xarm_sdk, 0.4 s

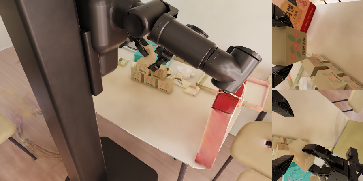R 282 -79 310, 17 67 -72, 88 22 41, 99. L 356 -3 296, 16 -65 -75, 88 44 -19, 86. Camera -519 -587 905, 61 47 -65, 61 -79 0
right.set_servo_cartesian([281.8, -79.5, 309.6, 150.2, -33.8, 122.0])
right.set_gripper_position(798)
left.set_servo_cartesian([355.7, -2.6, 296.4, -165.5, 39.5, 125.9])
left.set_gripper_position(695)

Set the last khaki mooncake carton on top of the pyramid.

right.set_servo_cartesian([290.0, -77.2, 304.7, 154.9, -35.6, 113.5])
right.set_gripper_position(794)
left.set_servo_cartesian([383.8, 5.2, 293.4, -166.3, 32.3, 140.9])
left.set_gripper_position(675)
